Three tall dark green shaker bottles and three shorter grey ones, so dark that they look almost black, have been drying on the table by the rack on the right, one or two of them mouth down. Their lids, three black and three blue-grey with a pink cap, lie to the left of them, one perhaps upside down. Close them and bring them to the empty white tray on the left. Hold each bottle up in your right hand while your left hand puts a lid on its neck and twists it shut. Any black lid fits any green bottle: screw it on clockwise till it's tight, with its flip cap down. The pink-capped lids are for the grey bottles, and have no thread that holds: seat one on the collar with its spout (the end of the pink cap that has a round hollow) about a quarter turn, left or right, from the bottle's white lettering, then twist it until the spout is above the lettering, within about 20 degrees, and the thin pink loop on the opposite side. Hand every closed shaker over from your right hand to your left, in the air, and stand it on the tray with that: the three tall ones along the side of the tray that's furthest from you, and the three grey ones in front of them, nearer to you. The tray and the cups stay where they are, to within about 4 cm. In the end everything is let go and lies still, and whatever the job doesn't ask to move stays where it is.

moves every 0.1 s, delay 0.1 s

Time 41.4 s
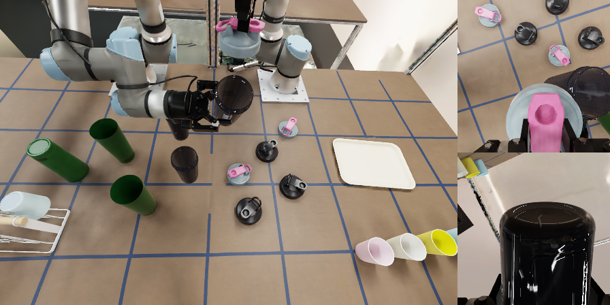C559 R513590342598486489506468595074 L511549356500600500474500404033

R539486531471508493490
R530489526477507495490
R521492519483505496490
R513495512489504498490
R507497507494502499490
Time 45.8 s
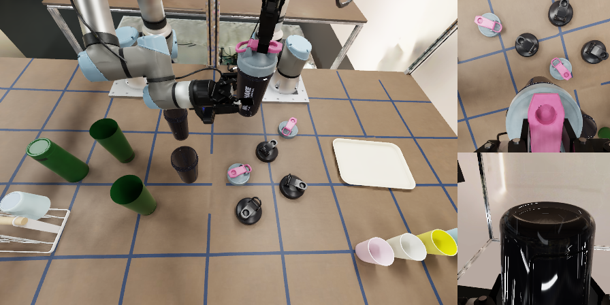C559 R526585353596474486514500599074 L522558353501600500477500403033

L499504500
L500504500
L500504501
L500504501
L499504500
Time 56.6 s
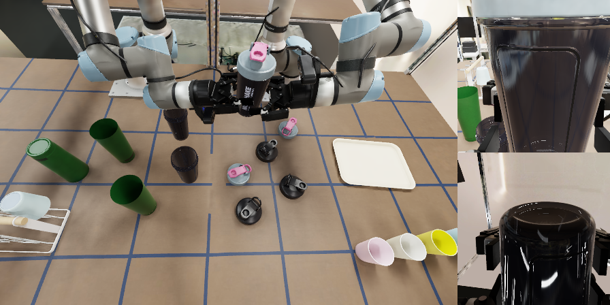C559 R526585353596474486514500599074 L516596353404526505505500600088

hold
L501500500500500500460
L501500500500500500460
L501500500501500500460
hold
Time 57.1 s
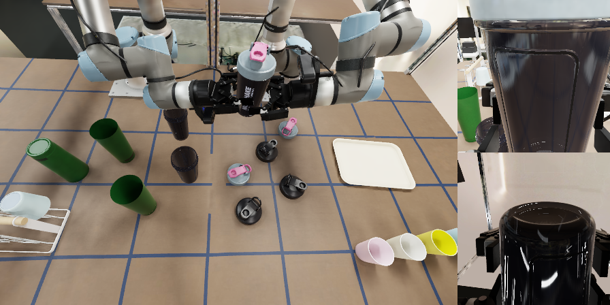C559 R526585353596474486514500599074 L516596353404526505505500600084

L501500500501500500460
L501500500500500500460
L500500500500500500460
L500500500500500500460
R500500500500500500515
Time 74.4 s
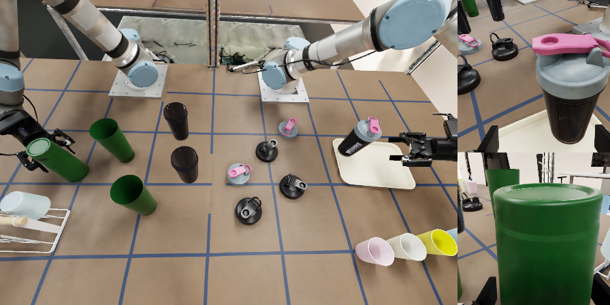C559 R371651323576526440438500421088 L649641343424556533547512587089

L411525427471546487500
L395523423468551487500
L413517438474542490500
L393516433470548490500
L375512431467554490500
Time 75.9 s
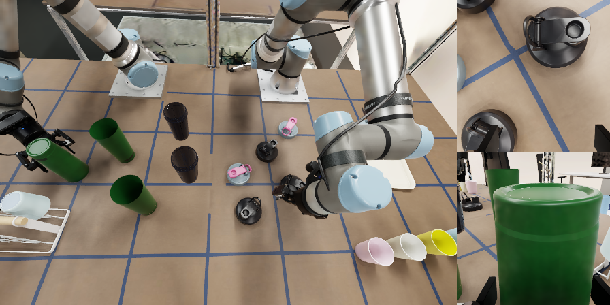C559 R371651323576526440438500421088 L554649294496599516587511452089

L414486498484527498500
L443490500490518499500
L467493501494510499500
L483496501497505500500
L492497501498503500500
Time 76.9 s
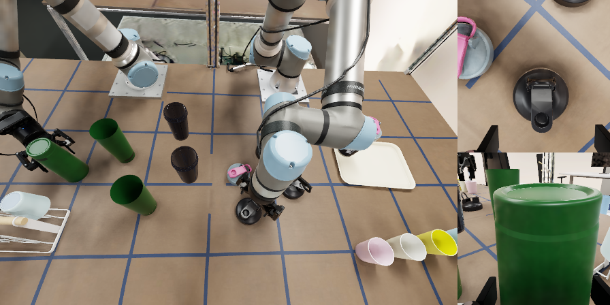C559 R371651323576526440438500421088 L528645293500600500570500429089

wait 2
L500519500
L500553500
L500570502
L500564502
L501546503
L501528502
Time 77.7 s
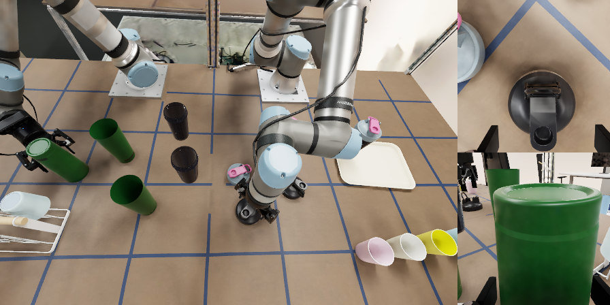C559 R371651323576526440438500421088 L528657293500600499570500429089

L501516502
L501509501
L500506501
L500504500
L500502500
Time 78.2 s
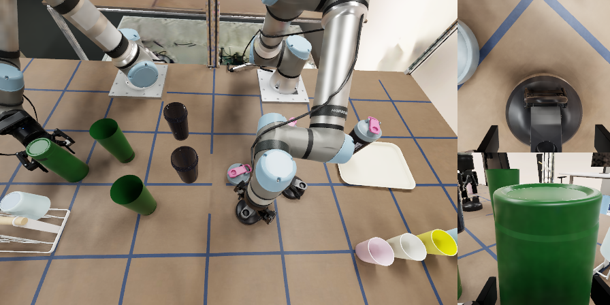C559 R371651323576526440438500421088 L528663293500600499570500429089

hold
hold
hold
hold
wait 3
R500500500500500500460 L500499500500500500460
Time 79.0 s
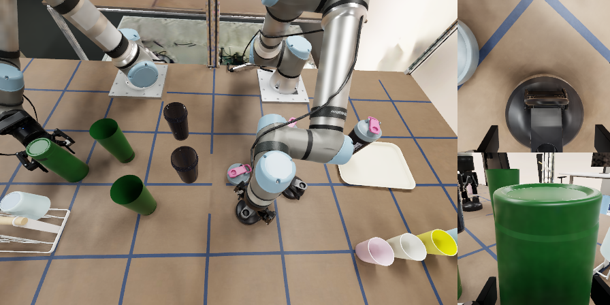C559 R371651323576526440438500421088 L528663293500600500570500429089

R500500500500500500460 L500499500500500500460
R500500500500500500460 L500499500500500500460
hold
R500500500500500500460 L500499500500500500460
R500500500500500500460 L500499500500500500460
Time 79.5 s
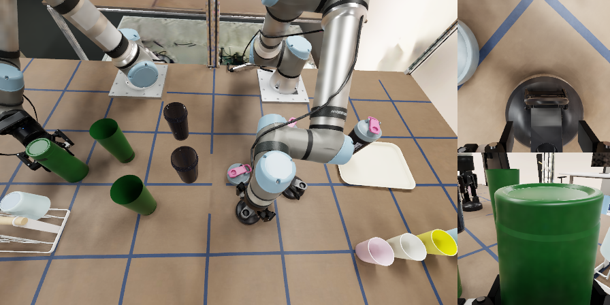C559 R371651323576526440438500421076 L528663293500600500570500429056

R500499500500500500460 L500499500500500500460
R500499500500500500460 L500499500500500500460
R500490500 L500482501500499500460
R500481500 L499466501500498500469
R500470500 L497445505500493500470
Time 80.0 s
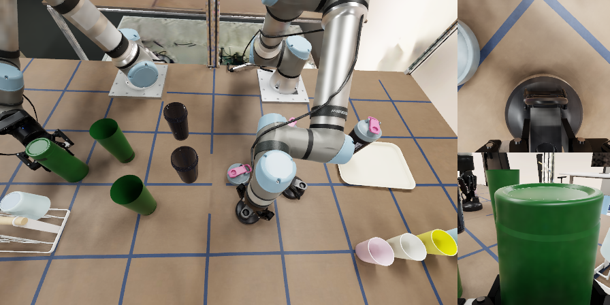C559 R371650323576526440438500421075 L528662294500600500570500429031

R500461500 L495430508500489500470
R500456500 L491420513500484500490
R500453500 L488415517500480500490
R499451500 L486413520500476500490
R499451500 L485412523500474500490
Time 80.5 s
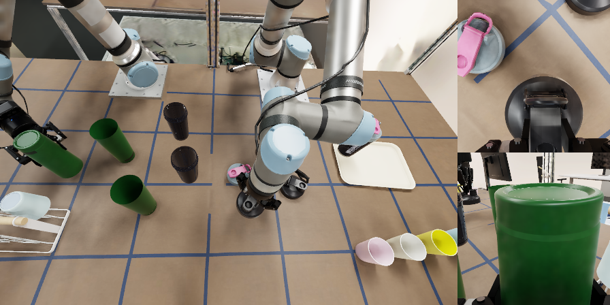C559 R371639323576526440438500421075 L527641296500600500579500439031

R499462500 L488433518500480500490
R499462500 L487433519500479500490
R499462500 L487431519500478500490
R499458500 L486425521500476500490
R499455500 L485418522500474500490
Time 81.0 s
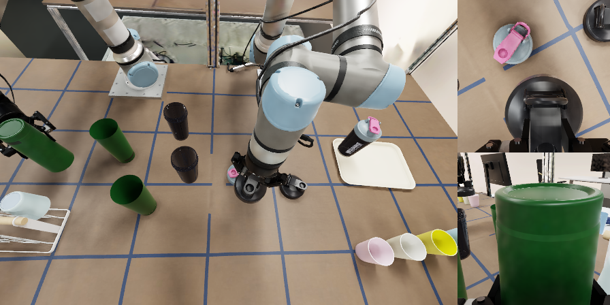C559 R371627323576526440438501421075 L523618301500600500591500459031

R500452500 L484415523500473500490
R500451500 L484413524500472500490
R500463500 L487433519500479500490
R500462500 L487433519500479500490
R499462500 L487431519500478500490
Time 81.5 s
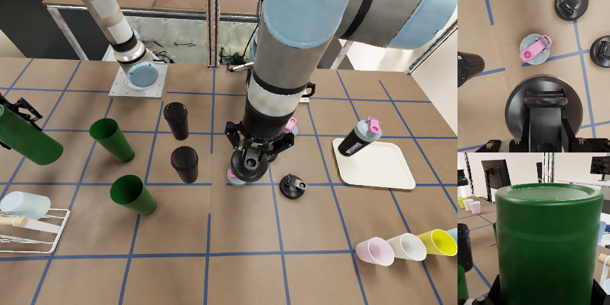C559 R371613323576526440438500421075 L519594308500600500599500485031

R499458500 L486425521500476500490
R499454500 L485418522500474500490
R499452500 L485415523500473500490
R499451500 L484414524500472500490
R500451500 L484415524501472500490
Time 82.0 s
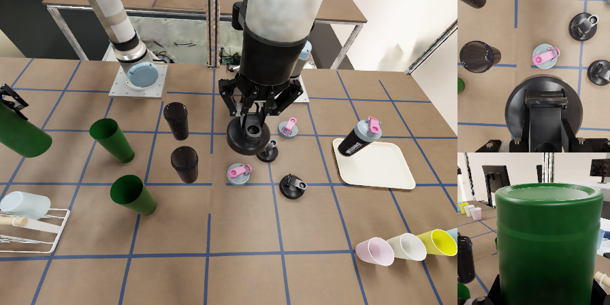C559 R371601323576526440438500421075 L515570314500600500599500511031

R500451501 L484415524501472500490
R500462501516505488490 L487436518501479500490
R500474501532511475490 L491458513500486500490
R499485500547516463490 L494478508500492500490
R499492500556520455490 L497491504500496500490
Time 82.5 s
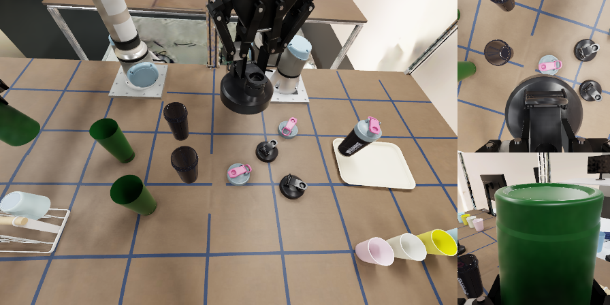C559 R371588323576526441436514424075 L511548320500600500594500535031

R499496500562521451490 L498498501
R499498500564522449490 L498501500
R499499500565522448490 L498502499
R499501500566523448490 L499502499
R499501500550517460490 L499502499
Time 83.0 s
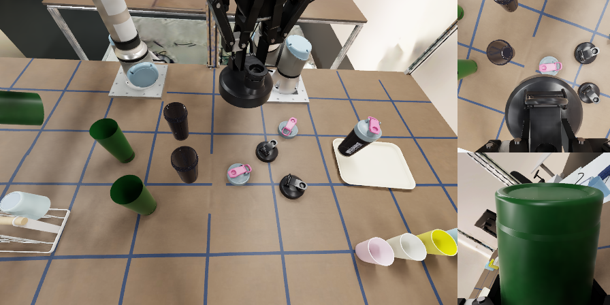C559 R371586323576526440449581470075 L511546320500600500593500537031

R499501500534512473490
R499501499520507484490
R499501499510504492490
R499500499505502496490
hold
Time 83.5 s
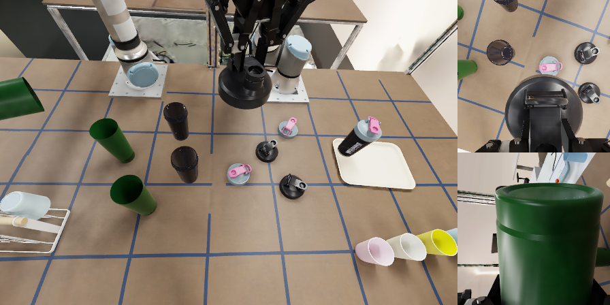C559 R371587324576526440473596507075 L511546320500600500593500537031

R503500498501500498490
R515499493501500496490
R534497485503501492490
R557494478505501486490
R582491472508502479490
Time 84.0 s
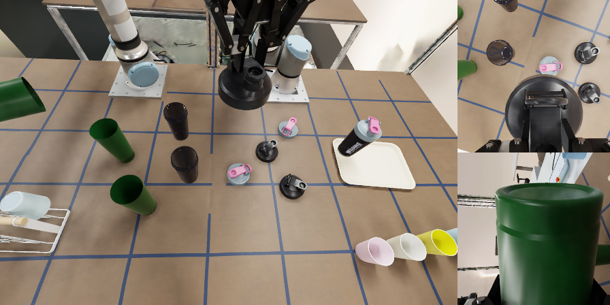C559 R374586322576524440478597511075 L511547320500600500593500537031

R604488470511502473490
R624487472515502468490
R600489481512501474490
R611489487515501471490
R621489496518500467490
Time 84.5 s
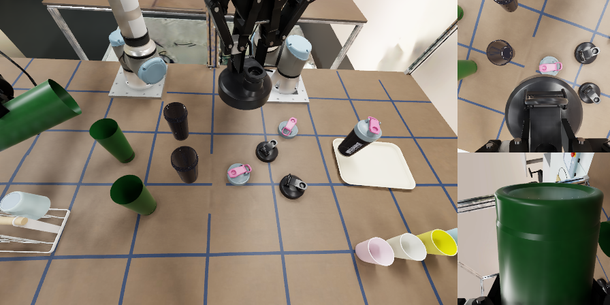C559 R403583313580510440505597523075 L511547320500600500593500537031

R637490506523499462490
R610493508519499469490
R615494519522497466490
R616496530525496464490
R623498543529495461490
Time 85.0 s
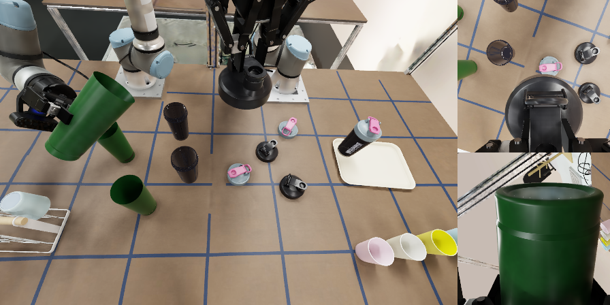C559 R439581314581494441537582543075 L511546320500600500593500537031

R596499538523496469490
R593502547525495468490
R587505554527494469490
R585508562529494467490
R579511567530493468490
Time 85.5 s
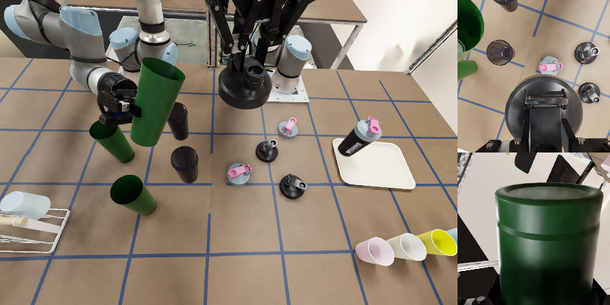C559 R470581327579482442559548565075 L511546320500600500593500537031

R569513567528493470490
R555513562525494474490
R542512553520495479490
R529509540515496485490
R518506526509498491490
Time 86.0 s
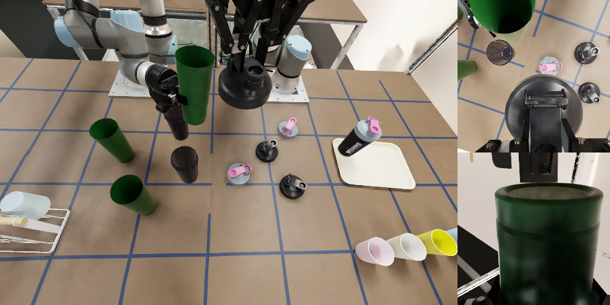C559 R490584345577475441563508577076 L511546320500600500593500537031

R510503516505499495490
R505501509
R502500505
R501500503
hold
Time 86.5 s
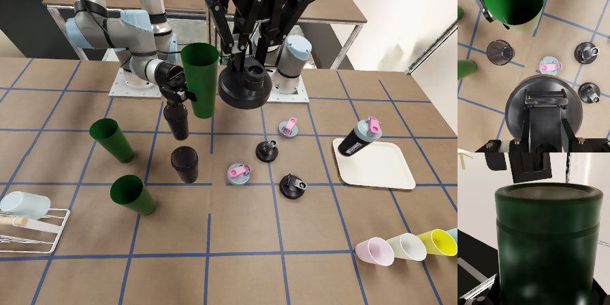C559 R493585350576474440562499579076 L511546320500600500593500537031

hold
hold
L496500505500498500490
L487498518501492499490
L474497536501484499490
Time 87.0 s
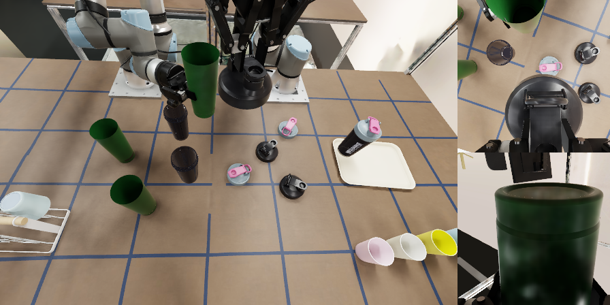C559 R493585351576474440562500578076 L510546320500600500593500538031

L463495555501477499490
L458495568501473499490
L460496570500472499490
L468497560500477499490
L479498543500484499490
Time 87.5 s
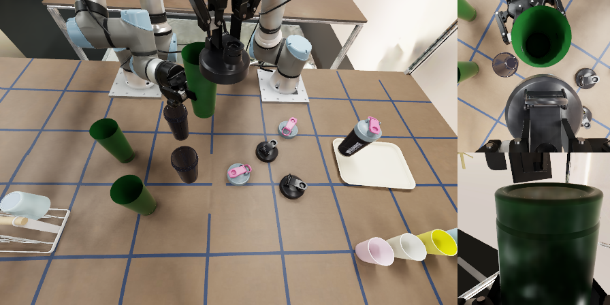C559 R493585351576474440562500578076 L500545335501600501582499557031

L487499526500490499490
L493500514500495500490
L497500507
L498500504
L499500502
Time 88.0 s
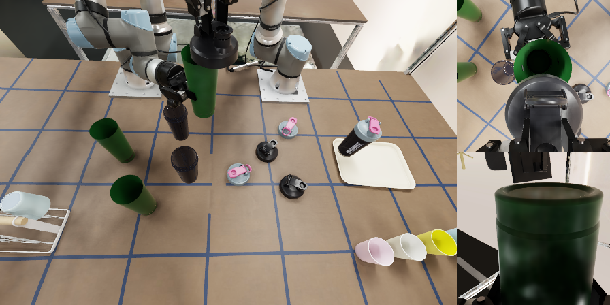C559 R493585351576474440562500579076 L496545344501600501575499566031

hold
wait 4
L492505509
L477517527
L470523537
L474520533
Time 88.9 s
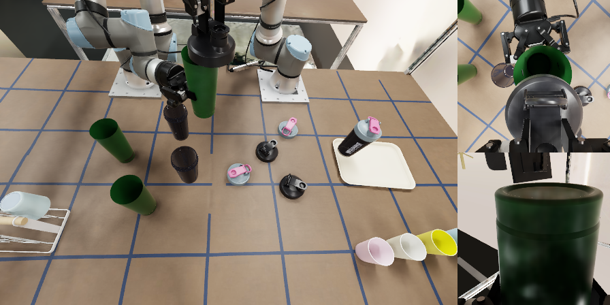C559 R493585350576474440562500579076 L494546346501600501575499566031

L481515524
L490509514
L495505507
L498502503
hold
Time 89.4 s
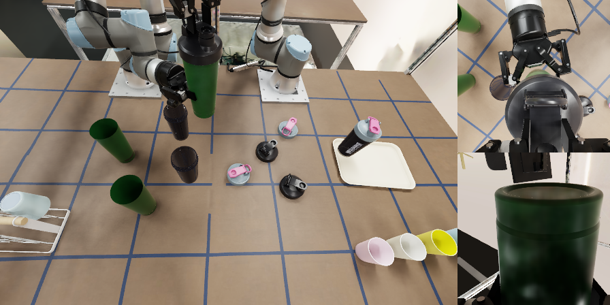C559 R493585350576474440562500579076 L488551353501600501575499566031

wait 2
L500501499
L500502499
L500503499
L500503499
L500504500
L501503500
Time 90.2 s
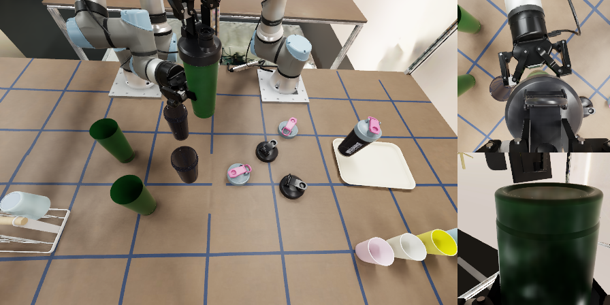C559 R493585350576474440562500579076 L488551353501600501575499566031

L501503500
L501503500
L501503500
L500504500
L500504500
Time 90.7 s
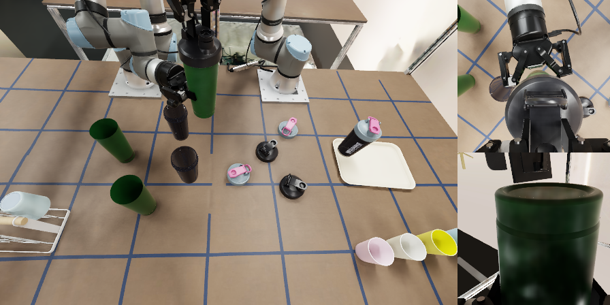C559 R493585350576474440562500578076 L488552353501600501575499566031

L500503500
L500503500
L500503500
L501504500
L501504500
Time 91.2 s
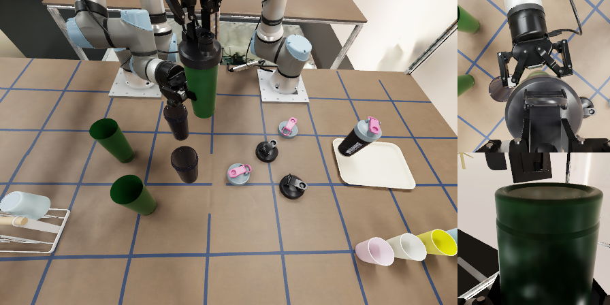C559 R493585350576474440562500578076 L488553353501600501575499566031

L501504500
L501503500
L500504500
L500500500
hold
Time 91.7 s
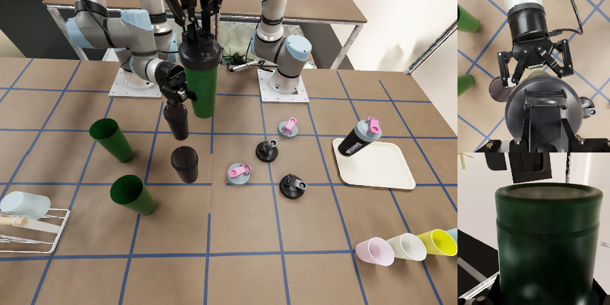C559 R493585350576474440562500579076 L488554353500600500575499566031

L500499500
hold
hold
hold
L499501499
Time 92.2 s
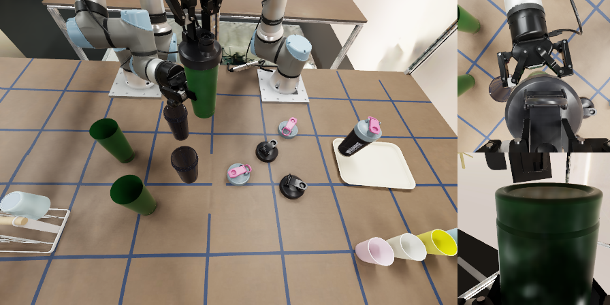C559 R493585350576474440562500579076 L488554353501600501575499566031

L499502499
L499503499
L499503499500510500490
L500503499500520500490
L500503499500529500490
L500503499500536500490
L500503500500539500490
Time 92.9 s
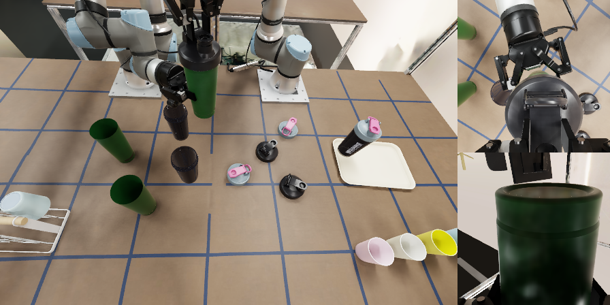C559 R493585350576474440562499578076 L488554353501600501583499556031

L500503500500540500490
L500503500500541500490
L500503500500541500490
L500503500500542500490
L500503500500542500490
